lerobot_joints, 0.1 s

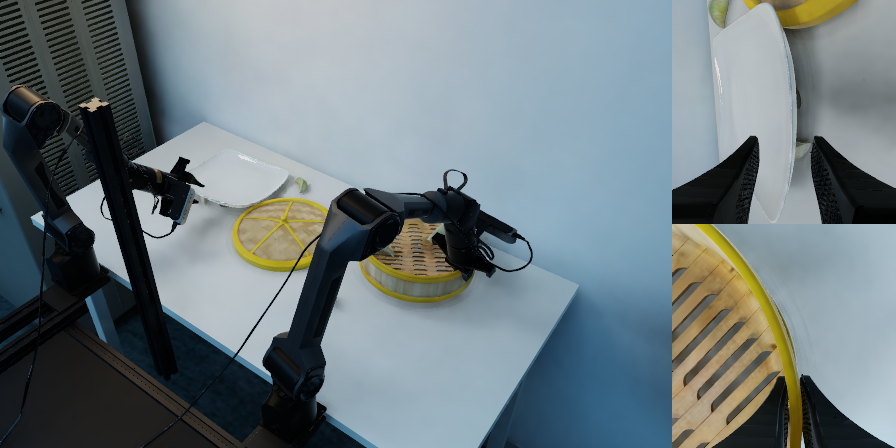R joints -14 115 -82 0 44 -2, 442 -398 80, 29 -6 -95, -19 -98 1, 8. L joints -4 83 -17 9 -22 74, 311 260 83, 76 -9 -64, -65 -3 -76, 34. Camera -473 -721 978, 63 45 -63, 58 -81 0
{"right_j1.pos": -13.7, "right_j2.pos": 114.8, "right_j3.pos": -82.4, "right_j4.pos": -0.2, "right_j5.pos": 44.4, "right_j6.pos": -2.4, "right_grip.pos": 8, "left_j1.pos": -4.3, "left_j2.pos": 83.3, "left_j3.pos": -17.1, "left_j4.pos": 9.4, "left_j5.pos": -21.6, "left_j6.pos": 74.0, "left_grip.pos": 35}

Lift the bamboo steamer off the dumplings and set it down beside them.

{"right_j1.pos": -13.6, "right_j2.pos": 112.7, "right_j3.pos": -84.4, "right_j4.pos": -0.1, "right_j5.pos": 46.9, "right_j6.pos": -2.4, "right_grip.pos": 0, "left_j1.pos": -4.3, "left_j2.pos": 83.3, "left_j3.pos": -17.1, "left_j4.pos": 9.4, "left_j5.pos": -21.6, "left_j6.pos": 74.0, "left_grip.pos": 34}
